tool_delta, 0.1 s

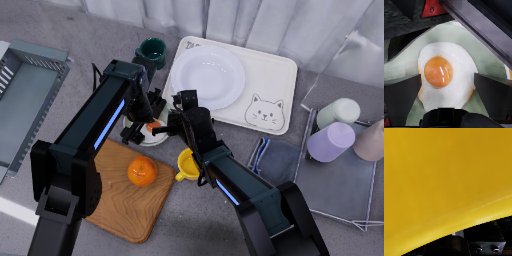R -50 720 315, -46 55 70, -88 -37 -29, 7. L -115 752 285, 8 99 -9, -47 -5 -88, 70. Camera 778, 1 93 36, 100 -1 0

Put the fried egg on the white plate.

R500500500500500500494 L499499467504501501486
